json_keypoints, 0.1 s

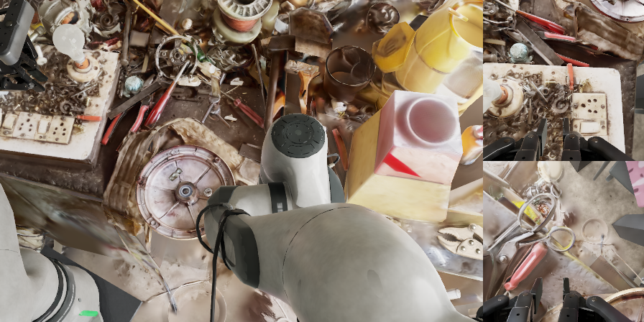R 342 21 87, 3 2 -100, -80 61 -1, 28. L 335 564 140, 13 -32 -94, -93 -38 0, 22. Camera 46 -60 1013, 35 19 -92, 48 -88 0
{"right": {"points": [338.0, 19.1, 207.2, 360.9, 6.7, 87.6, 322.6, 35.9, 86.9]}, "left": {"points": [319.6, 601.5, 252.6, 315.1, 555.6, 139.8, 354.1, 571.5, 139.6]}}

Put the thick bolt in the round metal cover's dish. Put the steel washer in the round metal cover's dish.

{"right": {"points": [348.5, -14.1, 210.6, 370.8, -27.1, 91.0, 338.3, 8.4, 90.8]}, "left": {"points": [360.0, 619.5, 234.6, 353.2, 581.2, 119.1, 392.1, 596.8, 119.3]}}
